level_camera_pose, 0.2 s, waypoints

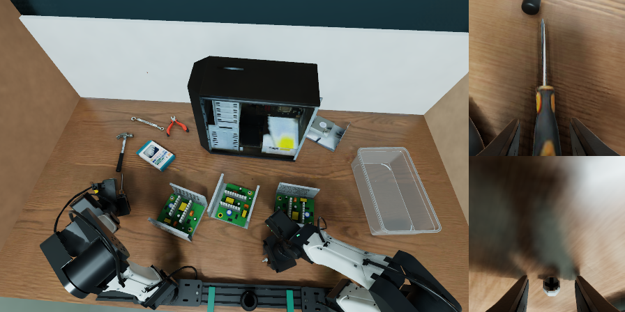R 107 855 101, -36 92 -13, 36 0 -93, 32. L -422 837 306, -17 68 71, 98 2 22, 34. Camera 870, 0 87 50, 100 0 0
R527714275464592487536500407032 L394709326483568571598502522034

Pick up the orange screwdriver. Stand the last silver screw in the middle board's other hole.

R527714275464592486536500407034 L395713325484571569597499523034
